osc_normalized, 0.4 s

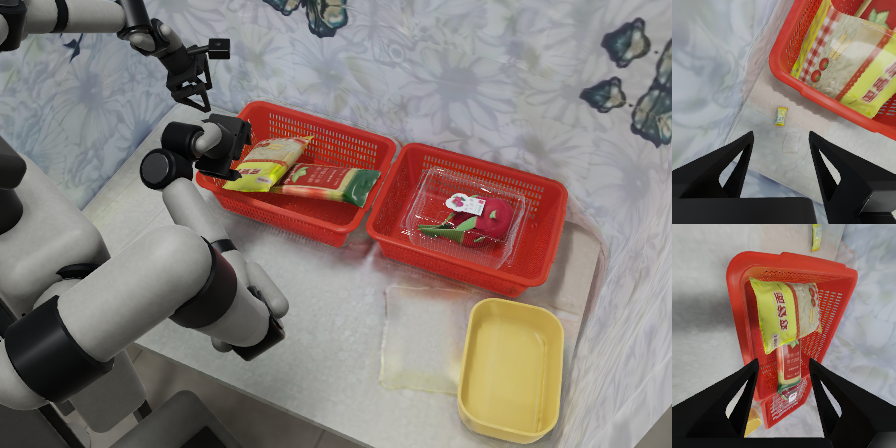R 411 166 184, 51 8 -86, 76 42 49, 61. L 495 391 140, 30 -27 -91, -64 -77 2, 69. Camera -68 -577 1101, 43 44 -79, 72 -69 0

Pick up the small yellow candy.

[0.227, -0.661, 0.100, 0.453, 0.056, -0.023, -0.70, 0.044, -0.044, -0.397, -0.057, -0.162, -0.168, -0.11]
